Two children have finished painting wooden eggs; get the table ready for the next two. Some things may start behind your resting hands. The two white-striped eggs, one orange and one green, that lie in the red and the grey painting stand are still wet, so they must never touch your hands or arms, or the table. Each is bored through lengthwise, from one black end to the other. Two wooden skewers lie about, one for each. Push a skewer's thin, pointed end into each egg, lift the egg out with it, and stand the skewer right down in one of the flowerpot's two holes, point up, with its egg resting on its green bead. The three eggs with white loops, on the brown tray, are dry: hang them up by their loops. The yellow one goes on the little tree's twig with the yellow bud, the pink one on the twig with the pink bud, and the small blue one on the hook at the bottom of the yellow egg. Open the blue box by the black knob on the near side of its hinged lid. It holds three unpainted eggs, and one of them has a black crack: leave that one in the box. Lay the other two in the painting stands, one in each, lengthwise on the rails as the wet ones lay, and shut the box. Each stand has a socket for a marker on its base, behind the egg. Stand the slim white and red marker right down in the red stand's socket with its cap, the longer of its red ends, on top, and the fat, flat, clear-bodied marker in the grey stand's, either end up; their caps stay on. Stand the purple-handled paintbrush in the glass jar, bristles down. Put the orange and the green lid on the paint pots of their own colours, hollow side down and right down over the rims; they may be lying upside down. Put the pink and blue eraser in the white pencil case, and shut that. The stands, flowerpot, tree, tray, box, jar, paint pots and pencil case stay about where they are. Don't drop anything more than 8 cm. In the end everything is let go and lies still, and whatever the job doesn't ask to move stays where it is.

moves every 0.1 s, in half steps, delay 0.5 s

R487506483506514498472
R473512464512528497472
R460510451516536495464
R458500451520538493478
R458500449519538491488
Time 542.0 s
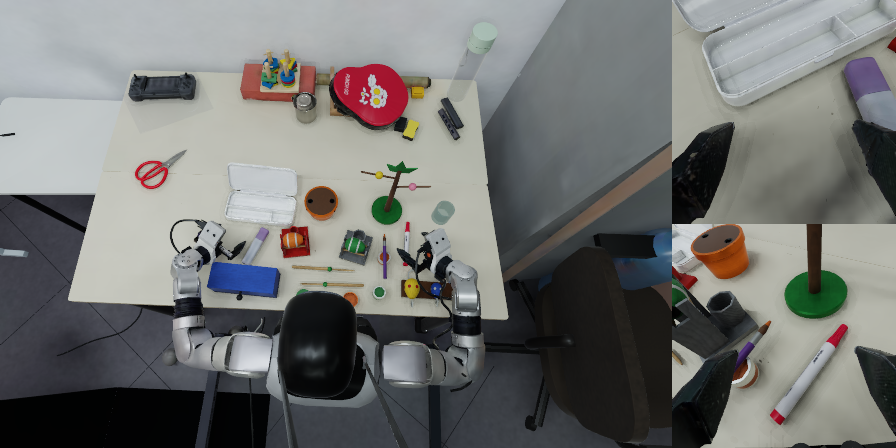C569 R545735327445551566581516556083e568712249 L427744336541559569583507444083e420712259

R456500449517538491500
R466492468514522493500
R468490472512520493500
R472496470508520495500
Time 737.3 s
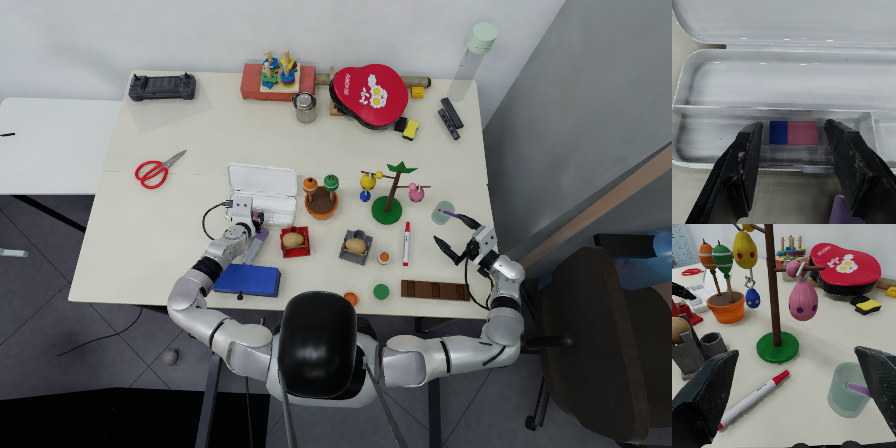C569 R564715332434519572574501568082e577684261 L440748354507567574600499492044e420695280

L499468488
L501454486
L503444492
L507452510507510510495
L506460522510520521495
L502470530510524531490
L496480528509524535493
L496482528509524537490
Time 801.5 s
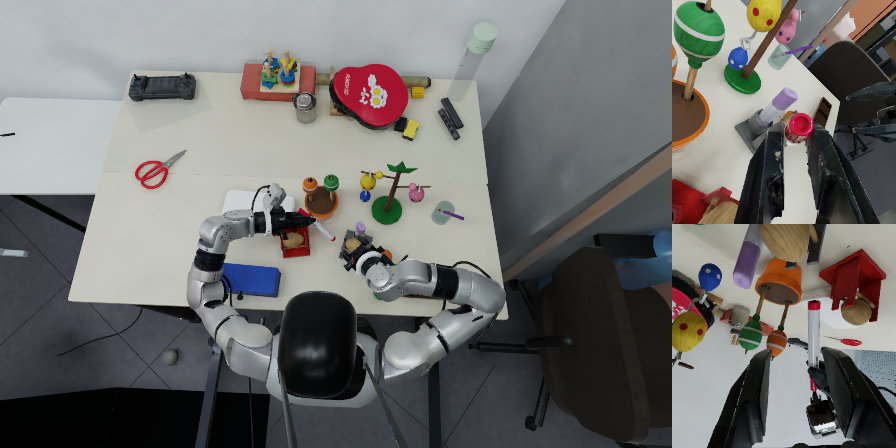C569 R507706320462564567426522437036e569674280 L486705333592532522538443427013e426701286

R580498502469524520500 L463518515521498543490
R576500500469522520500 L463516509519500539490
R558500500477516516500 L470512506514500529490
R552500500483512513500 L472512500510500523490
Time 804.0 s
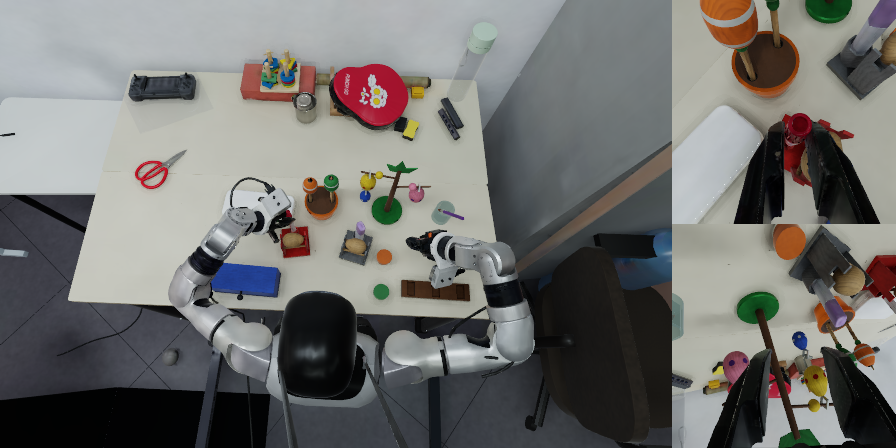C569 R545708322461581544409472471036e575669261 L472716337558572538556499417013e422691285

hold
hold
hold
hold
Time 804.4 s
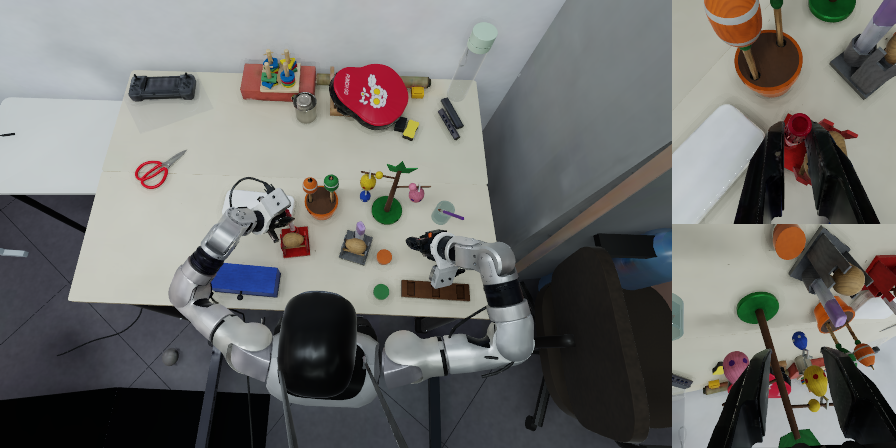C569 R545708322461581544409472471036e575669261 L472716337557572539557500418013e422691285

L502504500
L502510502
L502512502
L500514504
L498514502
L498516502
L498518502
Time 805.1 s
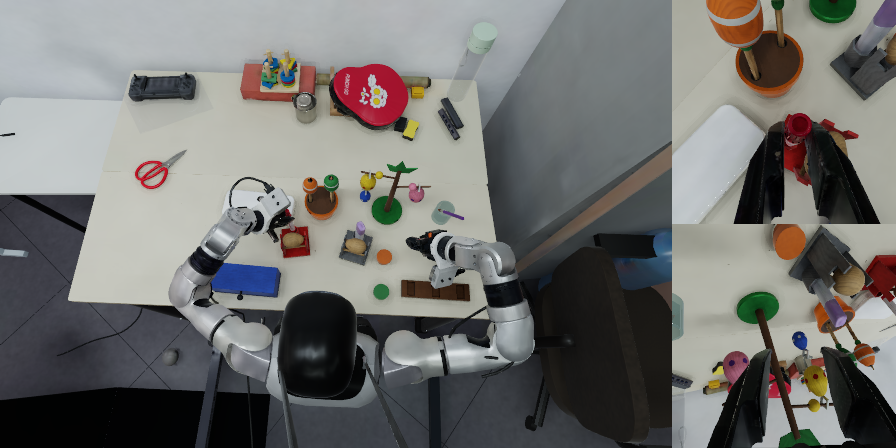C569 R545708322461581544409472471036e575669261 L472716337558572539557499418013e422691285

L498520502
L500500500
L500500500500500500490
L500496500
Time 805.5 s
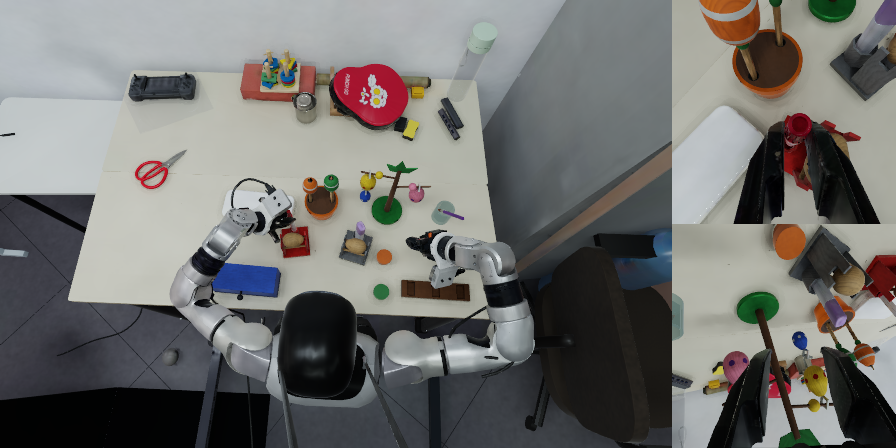C569 R545708322461581544409472471036e575669261 L472718338558572539557499418013e422692285

hold
hold
hold
hold
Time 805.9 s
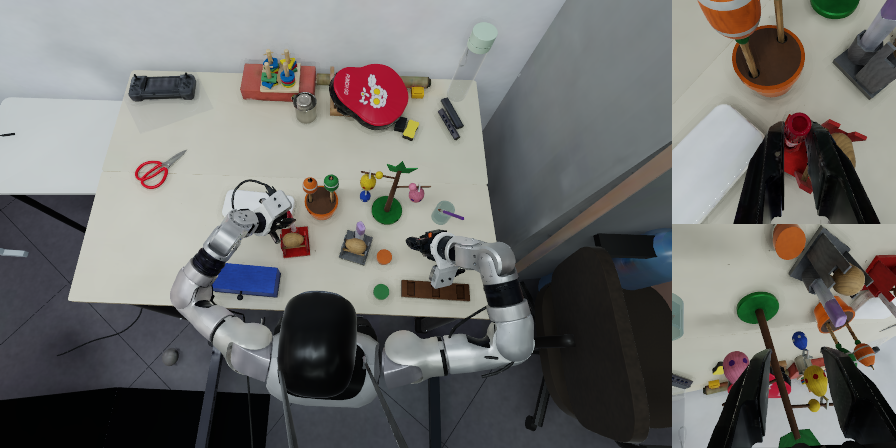C569 R545708322461581544409472471036e575669261 L472719338557572540557500418013e422693284

L498504500
L498512500
L498512500
L500514500
L500516500
L500516502
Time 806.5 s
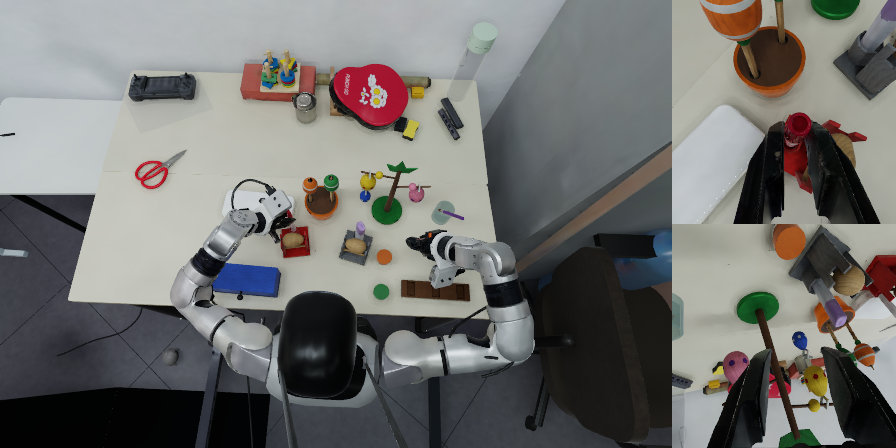C569 R545708322461581544409472471036e575669261 L472719338557571540557500418013e422693284

L500516502
L500518500
L500518500
L500518500
